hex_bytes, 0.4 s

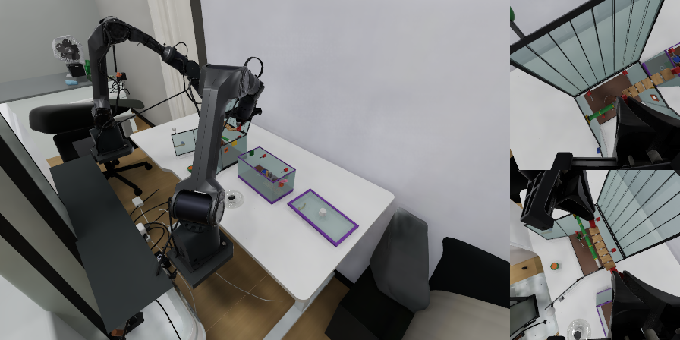R -60 440 879, -24 84 49, 93 5 37, 9. L -153 444 979, 44 89 13, 25 2 -97, 10. Camera 653, 0 61 79, 100 0 0

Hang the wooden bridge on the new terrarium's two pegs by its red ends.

87E7B4ADE8077FA7ECFFF66C63398C8097FD7D1FFF
